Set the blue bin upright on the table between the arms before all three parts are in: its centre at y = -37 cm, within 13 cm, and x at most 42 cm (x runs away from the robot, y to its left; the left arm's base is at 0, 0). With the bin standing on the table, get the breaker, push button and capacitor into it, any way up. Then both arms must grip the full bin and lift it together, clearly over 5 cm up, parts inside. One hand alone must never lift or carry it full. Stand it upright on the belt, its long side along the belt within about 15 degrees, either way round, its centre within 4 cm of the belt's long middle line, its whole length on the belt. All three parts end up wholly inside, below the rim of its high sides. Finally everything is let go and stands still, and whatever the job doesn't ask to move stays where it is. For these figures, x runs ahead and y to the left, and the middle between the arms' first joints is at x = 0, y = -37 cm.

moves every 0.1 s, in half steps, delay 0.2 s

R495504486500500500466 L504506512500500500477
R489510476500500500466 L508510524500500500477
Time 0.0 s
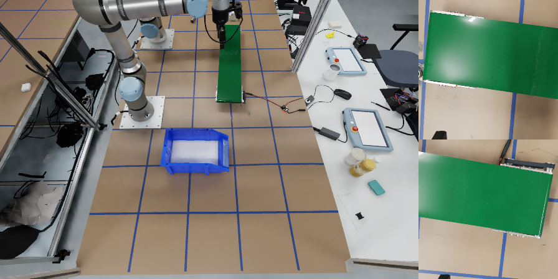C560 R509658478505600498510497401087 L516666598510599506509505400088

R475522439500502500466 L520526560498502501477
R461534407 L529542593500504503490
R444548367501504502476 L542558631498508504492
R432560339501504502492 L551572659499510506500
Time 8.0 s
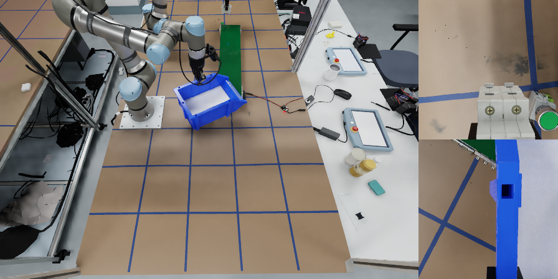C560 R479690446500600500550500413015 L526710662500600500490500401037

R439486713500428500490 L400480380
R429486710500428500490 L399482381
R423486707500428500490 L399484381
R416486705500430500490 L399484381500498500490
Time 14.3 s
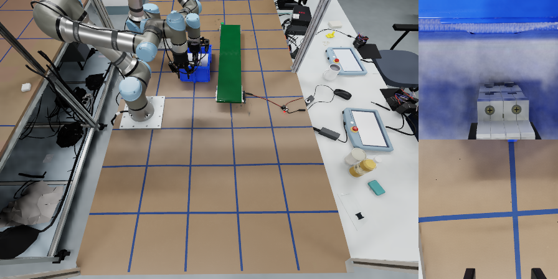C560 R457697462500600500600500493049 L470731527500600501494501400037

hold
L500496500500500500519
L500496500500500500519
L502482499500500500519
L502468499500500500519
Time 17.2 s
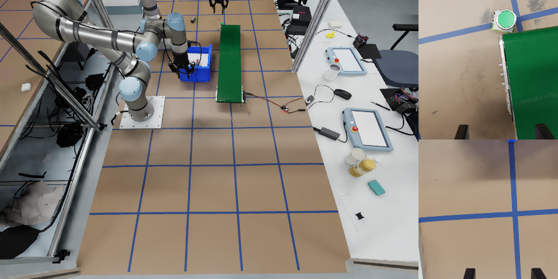C560 R457697462500600500600500493049 L511697626500600500599500483056

L540574600500480500500
L529580568500490500500
L517568542
L510558523
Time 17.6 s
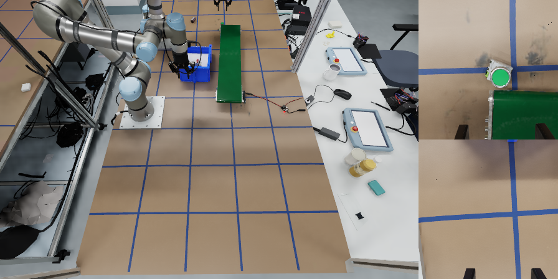C560 R457697462500600500600500493049 L519704643500600500600500499056

L504540512
L502526506
L500516503
L498510501
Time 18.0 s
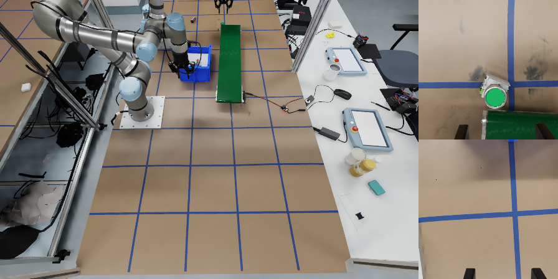C560 R457697462500600500600500493049 L520711647500600500600500500056

L498506501
hold
hold
hold
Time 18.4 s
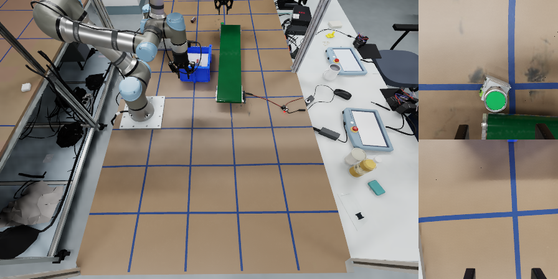C560 R457697462500600500600500493049 L520712647500600500600500500056

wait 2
L500510500
L500520503
L499550506
L499578508
L497594510
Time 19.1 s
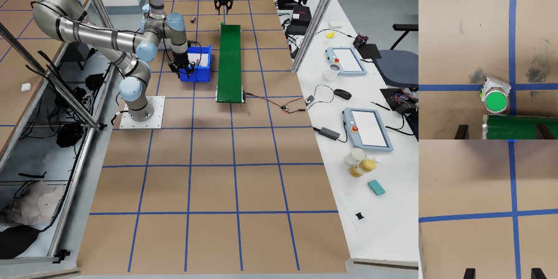C560 R457697462500600500600500493049 L520713647500600500600500500056

L497602510
L496594508
L498584507
L498564504
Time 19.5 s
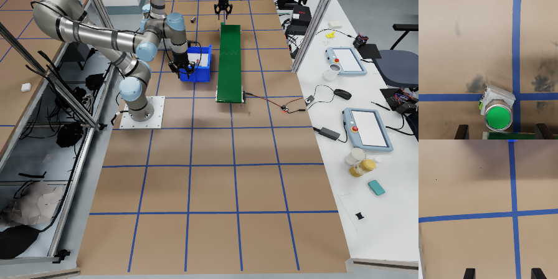C560 R457697462500600500600500493049 L520723648500600500600500500056

L500548503
L498532501
L500520500
L500510500
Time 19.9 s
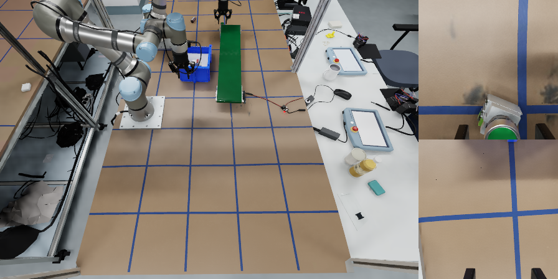C560 R457697462500600500600500493049 L520732649500600500600500500056

L500506500
hold
hold
hold
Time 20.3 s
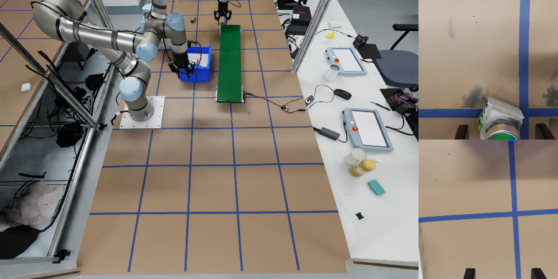C560 R457697462500600500600500493049 L520734649500600500600500500056

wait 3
L500498500500500500460
L500498500500500500460
L500496500500500500460
hold
L500496500500500500460
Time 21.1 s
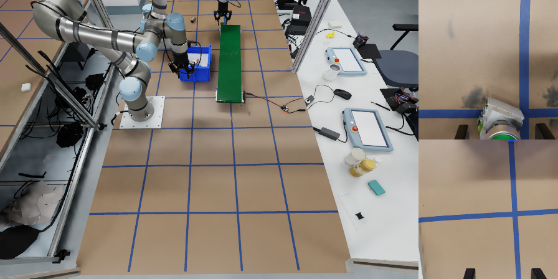C560 R457697462500600500600500493049 L519734649500600500600500500049

L500494500500500500471
L502486509499500498471
L503478518499500498471
L504448532
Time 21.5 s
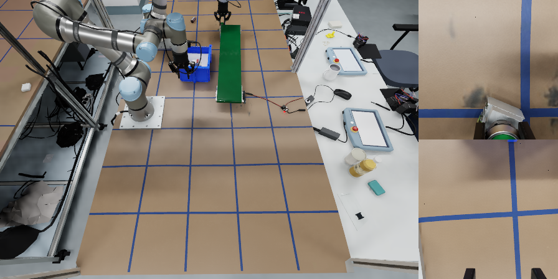C560 R457697462500600500600500493049 L519734649499600500600501500030

L505420544
L503376538
L503342528
L491330492500506500490
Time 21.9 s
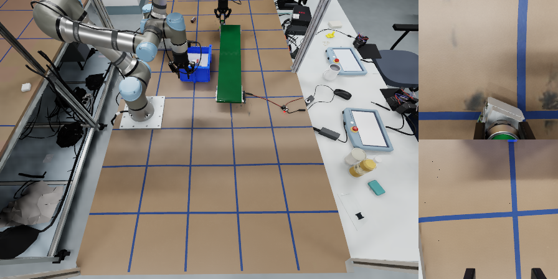C560 R457697462500600500600500493049 L519730651500600500600500500030

L482330459500512500490
L461356407500532500490
L444380362500552500490
L431414327502574499490
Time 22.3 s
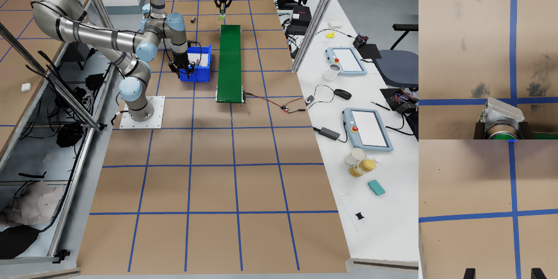C560 R457697462500600500600500493049 L519712653500600500600500499030

L420440303502590499490
L415460292500604500490
L411472287500612500490
L411478287500618500490
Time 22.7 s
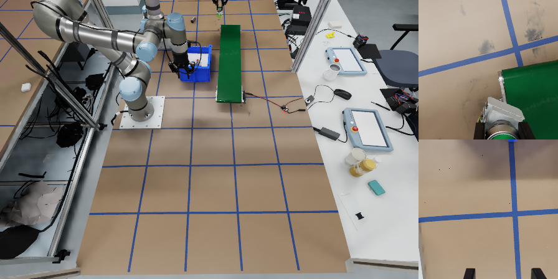C560 R457697462500600500600500493049 L512697633500600500596500471030

L411480287500620500490
L411482287500622500490
L410482285500622500490
L410482285501618502490
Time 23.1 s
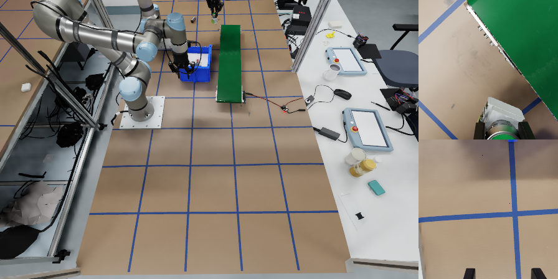C560 R457697462500600500600500493049 L502694607500600500571500430030

L409482284501616502490
L411484290500602500490
L417482298502590499490
L424492317500570500490
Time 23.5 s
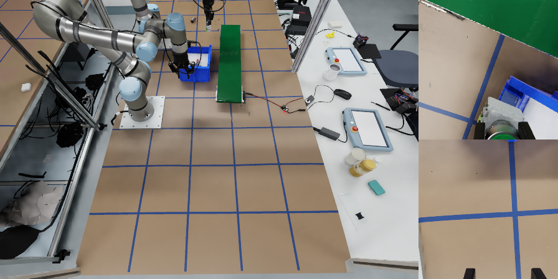C560 R457697462500600500600500493049 L491692581500600500529500404030

L432502336500552500490
L446520371500532500490
L457534399500520500490
L473538433500510500490
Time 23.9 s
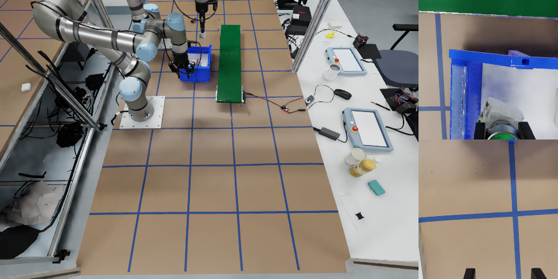C560 R457697462500600500600500493049 L482690559500600500498500400030

L483538458
L490530477
L493522488
L497514492
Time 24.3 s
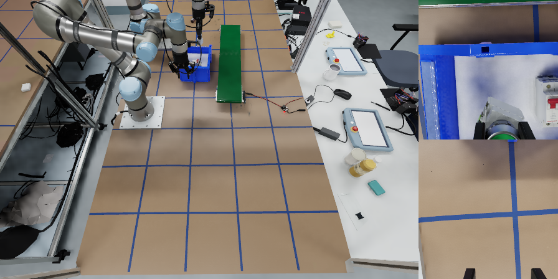C560 R457697462500600500600500493049 L478694549500600500492500400030

L498508497
L499506498
L499504498
hold
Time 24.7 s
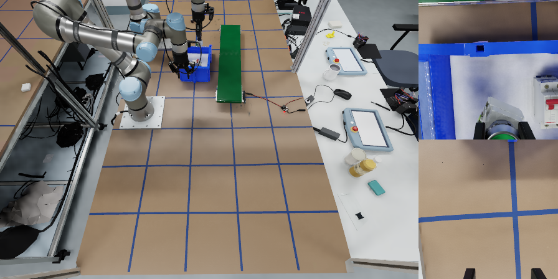C560 R457697462500600500600500493049 L477696548500600500491500400030

hold
hold
hold
hold
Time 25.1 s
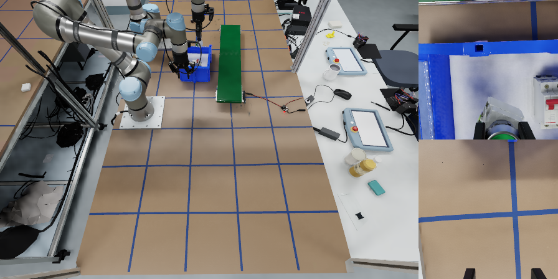C560 R457697462500600500600500493049 L477696548500600500491500400030

hold
L501516502
L501532502
L503572500500498500490
L504610502500496500490
L504632502
L502642503
L501630502
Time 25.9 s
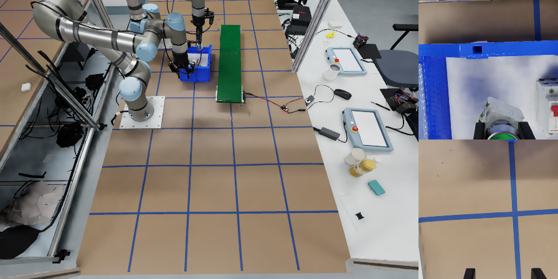C560 R457697462500600500600500493049 L477702548500600500491500400030

L501616502
L500588503
L501566502
L501542502
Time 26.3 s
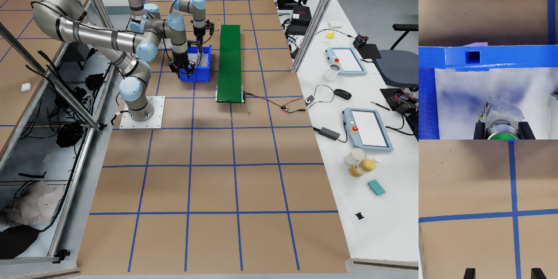C560 R457697462500600500600500493049 L478720548500600500493500400030

L501524502
L501514502
L501506502
hold
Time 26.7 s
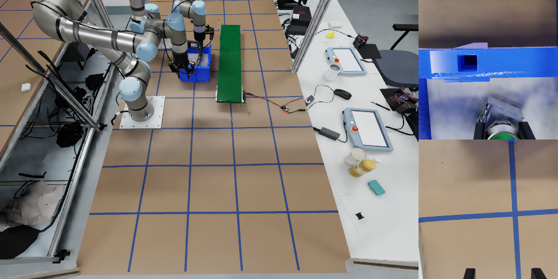C560 R457697462500600500600500493049 L478726548500600500493500400030

hold
hold
hold
L500498500500500500527
L500498500500500500527
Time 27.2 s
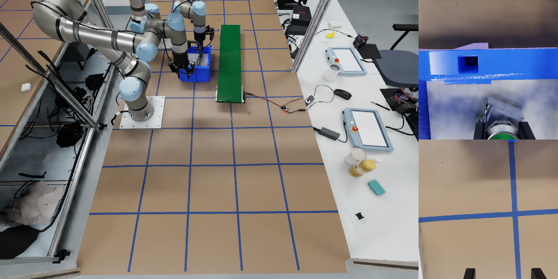C560 R457697462500600500600500493049 L478726548500600500493500400030

L500484503500500500527
L499468506500500500527
L495448541500496500520
L495430574499492498505
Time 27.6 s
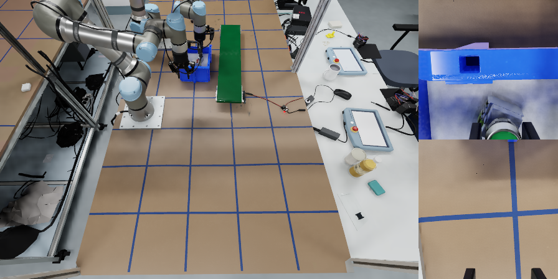C560 R457697462500600500600500493049 L478726548499600500493500400044

L489432626499480498500
L482442670500468500500
L479458700500456500500
L477472720500448500500
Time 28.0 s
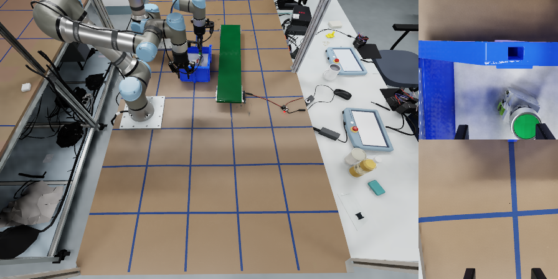C560 R457697462500600500600500493049 L477719557500600500497500400057

L475486728500440500500
L473496732500434500500
L472502733500428500500
L470504734500426500500
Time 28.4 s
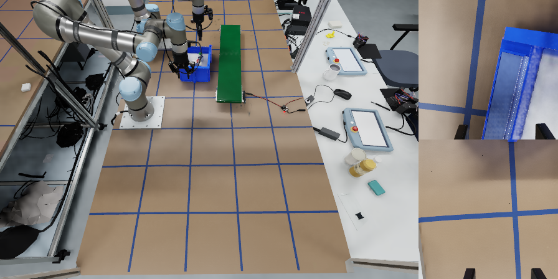C560 R457697462500600500600500493049 L475715582500600500518500402057

L467506734500424500500
L466506735500422500500
L462506733500422500500
L460506734500424500500
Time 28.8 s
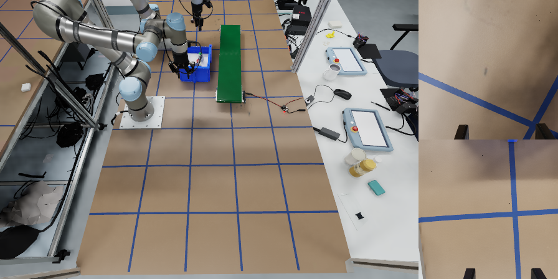C560 R457697462500600500600500493049 L472715611500600500547500412057

L455506733500426500500
L450506734500430500500
L447508724502438499500
L447512714502444499500
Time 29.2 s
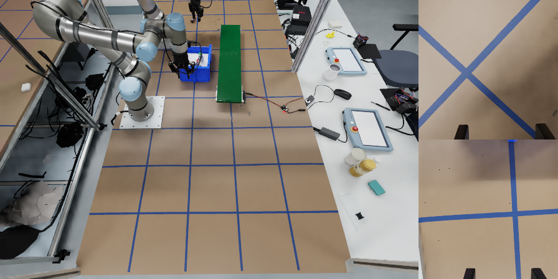C560 R457697462500600500600500493049 L468716639500600500572500431057

L452522690502454499500
L457532669500462500500
L465546631500474500500
L474556599500484500500
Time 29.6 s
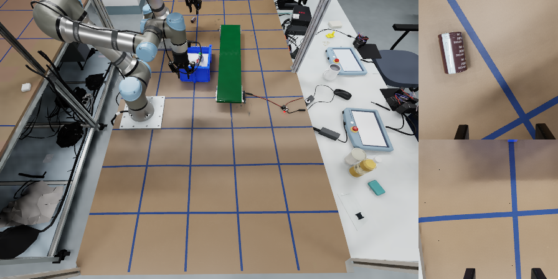C560 R457697462500600500600500493049 L462718665500600500587500450057

L483552565500490500500
L490548537
L494534519
L497522510
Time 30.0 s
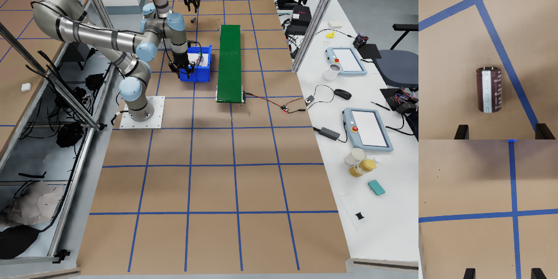C560 R457697462500600500600500493049 L459724678500600500591500458057

L498512504
L498506501
hold
hold
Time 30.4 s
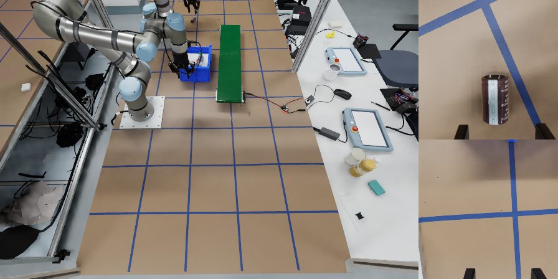C560 R457697462500600500600500493049 L458727680500600500591500459057

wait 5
L502510503
L503524508
L505552514
L504578519
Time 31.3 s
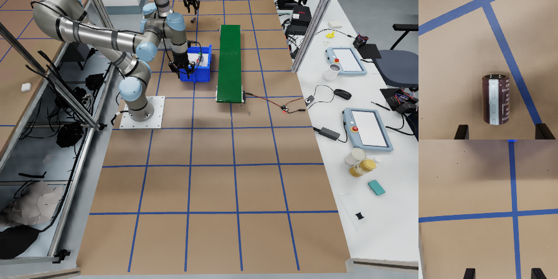C560 R457697462500600500600500493049 L458728680500600500591500459057

L504586519
L502588516
L501572512
L500556507
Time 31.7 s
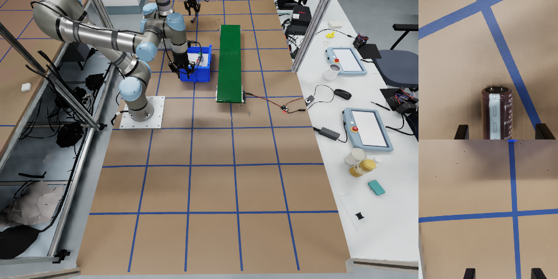C560 R457697462500600500600500493049 L459735682500600500591500459057

L500538503
L498524501
L500514500
L500508500
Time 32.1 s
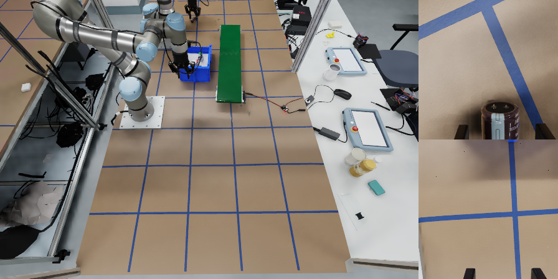C560 R457697462500600500600500493049 L459742683500600500591500459057

L500504500
hold
hold
hold
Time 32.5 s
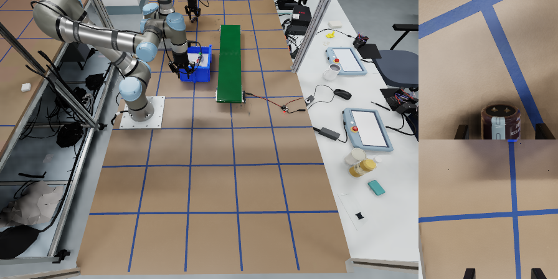C560 R457697462500600500600500493049 L459743683500600500591500459057

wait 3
L500500500500500500460
L500498500500500500460
L500498500500500500460
hold
L500496500500500500460
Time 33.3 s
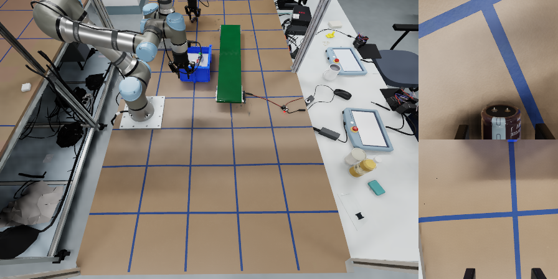C560 R457697462500600500600500493049 L459743683500600500591500459049

L500496500500500500470
L500486500502500499470
L501474502502500499470
L502444496
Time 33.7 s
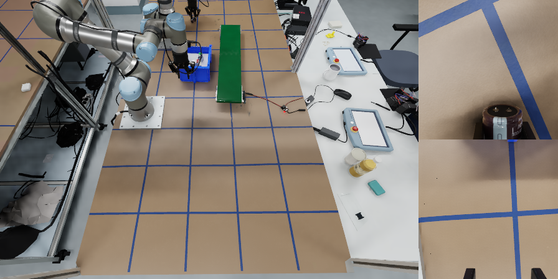C560 R457697462500600500600500493049 L459743683500600500591500459030

L504416492
L511384462500506500490
L518362434500512500490
L529364388500524500490
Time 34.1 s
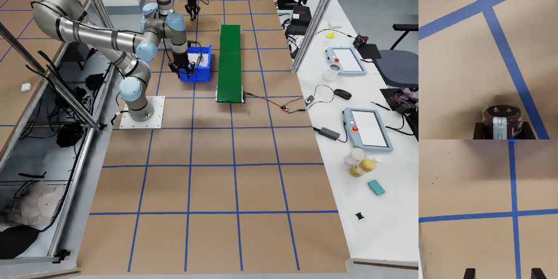C560 R457697462500600500600500493049 L459737683500600500591500459030

L538374354500534500490
L545400322500544500490
L550424303500552500490
L548444290500560500490
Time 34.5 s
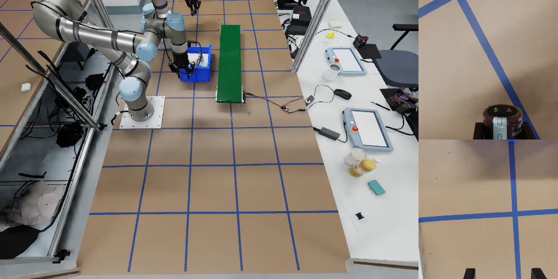C560 R457697462500600500600500493049 L463721671500600500587500452030

L545458282500566500490
L534466278500570500490
L526470274500572500490
L515470272500574500490
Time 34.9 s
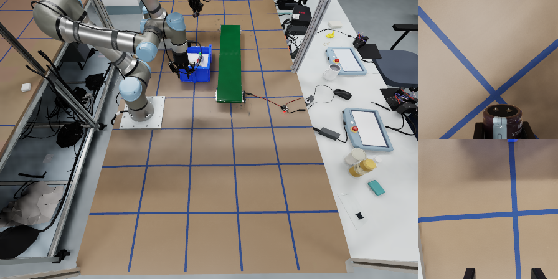C560 R457697462500600500600500493049 L469714646500600500573500432030

L505472272500576500490
L495472272500576500490
L485472272500574500490
L476472274500572500490
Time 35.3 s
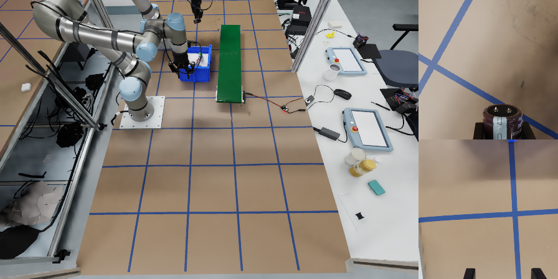C560 R457697462500600500600500493049 L471710622500600500553500415030

L469474274500568500490
L464476285500562500490
L464480295500554500490
L465486316500546500490
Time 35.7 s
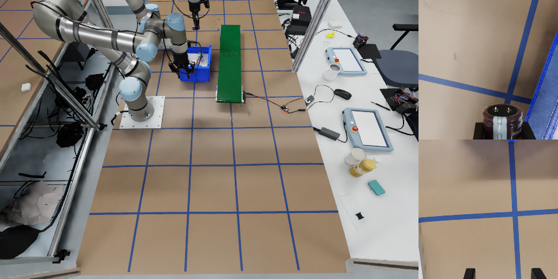C560 R457697462500600500600500493049 L470707595500600500524500403030

L470490336500538500490
L474498362500528500490
L480502386500520500490
L485510416500512500490
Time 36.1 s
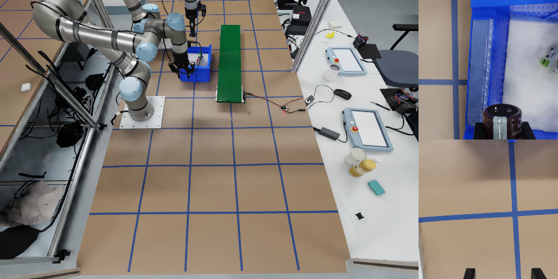C560 R457697462500600500600500493049 L465704569500600500501500400030

L490514443500508500490
L494512465
L497510480
L500506490
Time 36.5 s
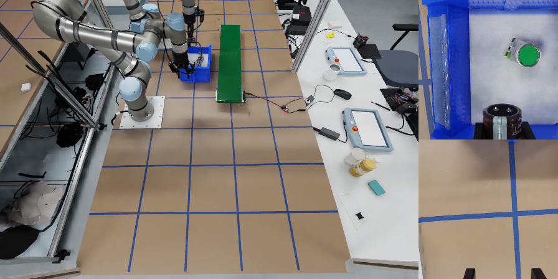C560 R457697462500600500600500493049 L463705558500600500494500400030

L501504494
L502502496
hold
hold
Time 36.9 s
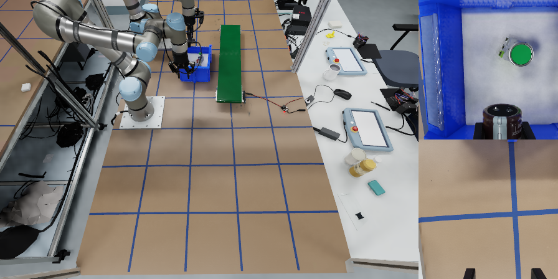C560 R457697462500600500600500493049 L463706556500600500493500400030

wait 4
L498516501
L498532501
L497574502
L496612501
L496634501
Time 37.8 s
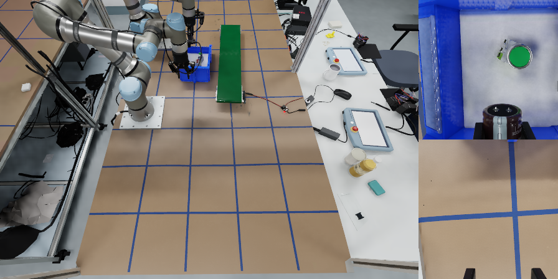C560 R457697462500600500600500493049 L463707556500600500493500400030

L496644501
L494632502
L494616502
L495590504
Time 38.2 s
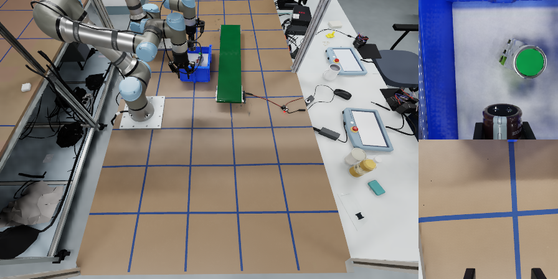C560 R457697462500600500600500493049 L463720556500600500493500400030

L497568502
L497544502
L497526502
L497514502
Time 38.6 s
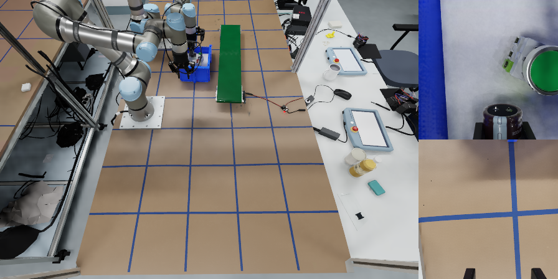C560 R457697462500600500600500493049 L463734556500600500493500400030

L497508502
L498504501
hold
hold
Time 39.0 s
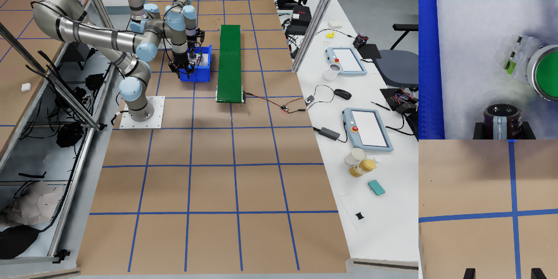C560 R457697462500600500600500493049 L463736556500600500493500400030

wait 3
L500498500500498500526
L500498500500498500526
L500484500500498500526
L500470500500500500526
